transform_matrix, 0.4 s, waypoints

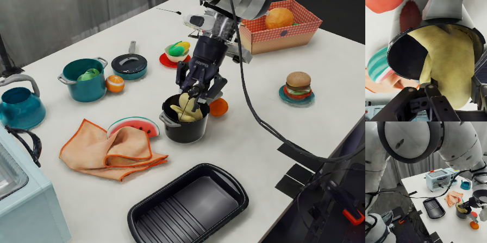R 565 -141 110, 3 63 -78, -98 15 9, 40. Camera 200 434 680, 41 -61 -68, -83 -55 0
matrix: -0.175 -0.984 0.026 0.565 -0.761 0.152 0.630 -0.141 -0.624 0.090 -0.776 0.110; gripper: 0.040

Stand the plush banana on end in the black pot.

matrix: -0.172 -0.984 0.044 0.571 -0.770 0.163 0.616 -0.141 -0.614 0.072 -0.786 0.096; gripper: 0.001
